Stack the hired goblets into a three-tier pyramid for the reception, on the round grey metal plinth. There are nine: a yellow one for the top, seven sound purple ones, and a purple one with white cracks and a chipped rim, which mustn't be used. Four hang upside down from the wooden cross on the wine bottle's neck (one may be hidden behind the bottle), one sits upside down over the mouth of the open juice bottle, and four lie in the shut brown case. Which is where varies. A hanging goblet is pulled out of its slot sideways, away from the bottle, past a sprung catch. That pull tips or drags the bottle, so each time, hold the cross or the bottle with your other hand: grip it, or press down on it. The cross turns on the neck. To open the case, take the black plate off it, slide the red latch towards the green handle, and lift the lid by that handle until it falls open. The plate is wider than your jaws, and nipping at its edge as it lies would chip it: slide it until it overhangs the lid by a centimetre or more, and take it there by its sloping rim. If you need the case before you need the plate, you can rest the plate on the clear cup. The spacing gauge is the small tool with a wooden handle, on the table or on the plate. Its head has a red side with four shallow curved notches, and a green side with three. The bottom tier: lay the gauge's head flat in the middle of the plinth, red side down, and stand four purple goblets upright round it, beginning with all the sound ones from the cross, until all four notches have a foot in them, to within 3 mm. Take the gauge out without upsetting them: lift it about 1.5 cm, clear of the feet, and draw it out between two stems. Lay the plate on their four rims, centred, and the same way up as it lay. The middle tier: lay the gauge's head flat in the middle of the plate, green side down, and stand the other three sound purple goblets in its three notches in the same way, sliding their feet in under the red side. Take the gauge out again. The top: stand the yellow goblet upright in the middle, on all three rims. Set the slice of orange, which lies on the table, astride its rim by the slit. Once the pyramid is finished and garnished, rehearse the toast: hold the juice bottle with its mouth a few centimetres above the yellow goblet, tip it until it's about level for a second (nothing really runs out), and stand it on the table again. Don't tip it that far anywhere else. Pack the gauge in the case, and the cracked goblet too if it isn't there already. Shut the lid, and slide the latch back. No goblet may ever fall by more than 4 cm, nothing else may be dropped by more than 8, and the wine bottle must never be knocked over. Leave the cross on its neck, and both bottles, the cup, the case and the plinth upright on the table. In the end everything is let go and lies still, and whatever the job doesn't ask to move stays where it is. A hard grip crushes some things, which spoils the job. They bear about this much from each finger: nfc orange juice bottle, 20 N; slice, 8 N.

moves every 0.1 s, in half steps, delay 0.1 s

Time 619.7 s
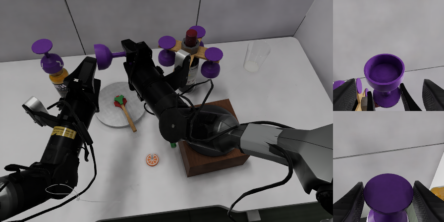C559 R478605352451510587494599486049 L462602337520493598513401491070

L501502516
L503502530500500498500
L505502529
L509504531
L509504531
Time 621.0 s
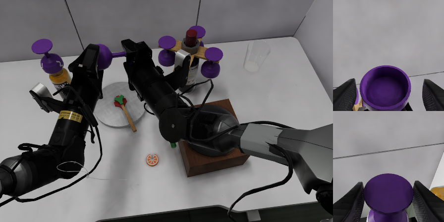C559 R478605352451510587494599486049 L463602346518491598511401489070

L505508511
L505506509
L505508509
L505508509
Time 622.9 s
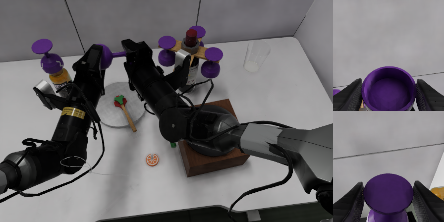C559 R478605352451510587494599486051 L463603348519493598511401490056

R500500500500500500510
hold
L498496500
hold
L498496500
hold
R512500479
R524500458
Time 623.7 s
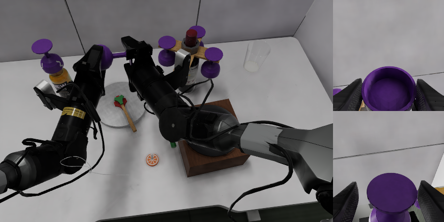C559 R478605352451510587494599486062 L463604348519493598511401491056

R531500449498502498500
R531500449
R546506482507502489500 L507510511501502516490
R561514516518502476500 L516522524499502532490
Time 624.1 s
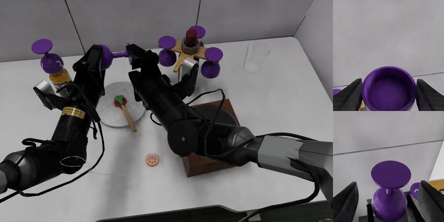C559 R482604344450510586495599486062 L463604348519493598512401491056

R573520537525502466500 L521536534496504544490
R576518545530500463500 L525548536491506549490
R575516541530498461500 L525556536489506551490
R571514537530496459500 L523558536491508553490
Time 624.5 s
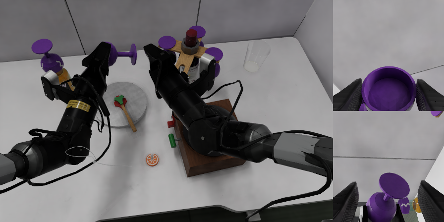C559 R491606348452509587509599495062 L465606352521496598529405490056

R567514532530494459500 L521560534491508553490
R565514532530492459500 L519560534491508553490
R562514528530490461500 L517560532491510553490
R560514526530490461500 L517560532493510552490
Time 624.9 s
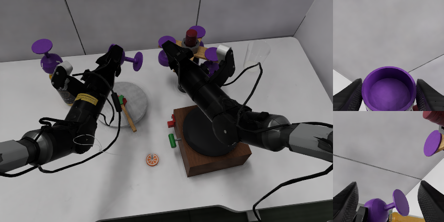C559 R504609355450506586534593513062 L469614358525507597556418491056

R556512523530488461500 L515562530493510552490
R552512521528488460500 L513562529493512552490
R549514518528486460500 L509562529491512551490
R547516518528484460500 L507564529491512551490
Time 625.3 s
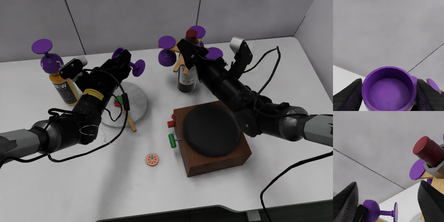C559 R513610360445504584551581529062 L471622364528516595576436488056

R545518516526482462500 L506564527493514552490
R541524516524482460500 L506566525493514552490
R539526514524480462500 L504566522493514552490
R539522516524480462500 L502566522493514550490
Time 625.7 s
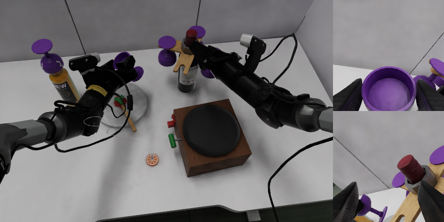C559 R521612363438505579563563545062 L471631368529525592589459483056

R539522514524478462500 L498566522493516550490
R537522513524476462500 L496568522491516549490
R537526511521476464500 L496568520491518549490
R537530509519474464500 L494568518492518547490
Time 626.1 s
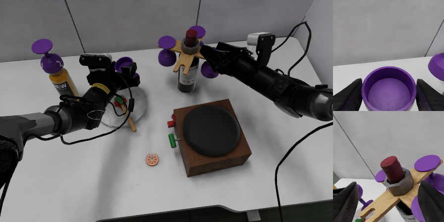C559 R527615365432509573568545558062 L471639372529534590595480477056

R535532507519474464500 L491566507493514533490
R535534507517474465500 L490562501494508520490
R522526504512482477500 L492546495495502508490
R520526502510482481500 L496528496
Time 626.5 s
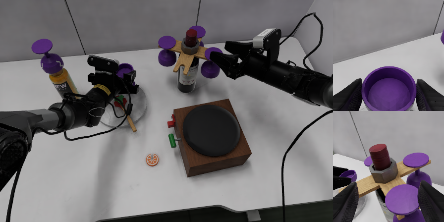C559 R534619366424517563565522573062 L470649374529542586595499469056

R520524502510482483500 L498514496
R520524502510482483500 L498512496
R516518501505488486500 L498514496
R512516501505488488500 L498512496
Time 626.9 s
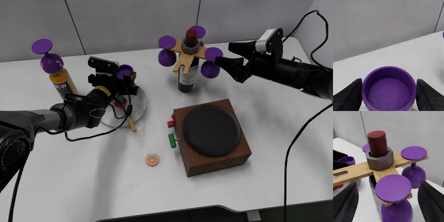C559 R537622367421522557560512579062 L469650374529542586595499469056

R510516501505488490500 L498510496
R512518503505488490500 L500506496
R512520503505488490500 L500504498
R512520503505488490500
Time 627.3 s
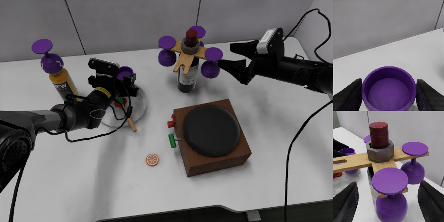C559 R539624367418526552554504584062 L469651373528543586595500469056

R508514501503492494500
R504510500
R502506500
R502504502
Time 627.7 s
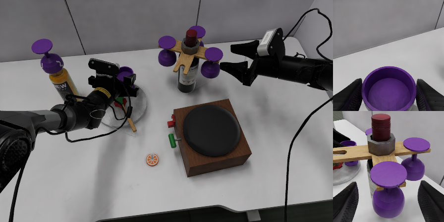C559 R540626367417529549551500586062 L469651373528543586595499469056

R502504502
R502504502
R502504502
hold
hold
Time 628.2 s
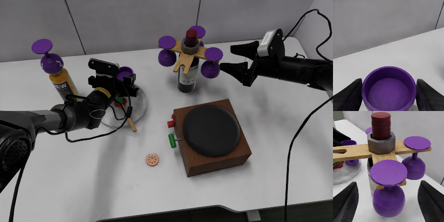C559 R540627367417528548550500586062 L469651373528543586595499469056

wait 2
L498502498
L497504494
L497506492502500500490
L499506492
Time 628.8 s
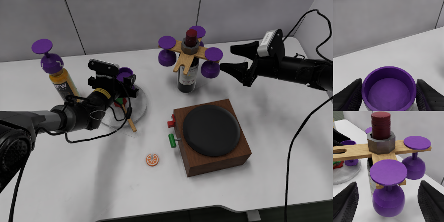C559 R540627367417528548550500587062 L469652373528543586595499469056

L501506492
L499506492504500500490
L499504494
hold
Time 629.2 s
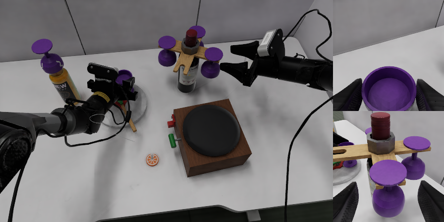C559 R540627367417528548550501586062 L468653372528542586595500469056

hold
hold
hold
hold
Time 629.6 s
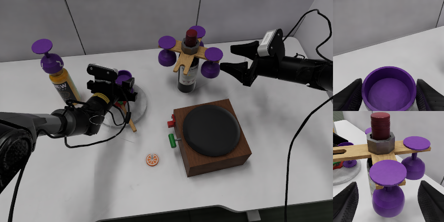C559 R540627367417528548550501586062 L468653371528541587595500470056

L500500498
L498500498
L496500496
L496500496
L496500498
L498500498
